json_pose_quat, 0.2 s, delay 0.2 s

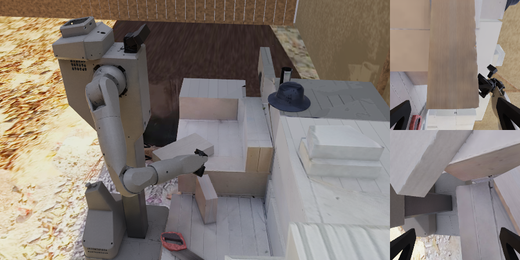R 375 -49 307, -32 50 -81, 91 -5 -40, 90. L 77 188 223, 99 -16 3, -3 2 100, 90. Camera 580 -1529 1608, -10 82 -56, 99 12 0
{"right": {"position": [0.375, -0.049, 0.307], "rotation": [0.309, -0.725, -0.614, -0.039], "gripper": 0.090}, "left": {"position": [0.077, 0.188, 0.223], "rotation": [0.550, 0.526, 0.457, 0.460], "gripper": 0.090}}

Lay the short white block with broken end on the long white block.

{"right": {"position": [0.444, -0.050, 0.330], "rotation": [0.106, -0.638, -0.762, 0.008]}, "left": {"position": [0.074, 0.185, 0.223], "rotation": [0.553, 0.526, 0.455, 0.458]}}
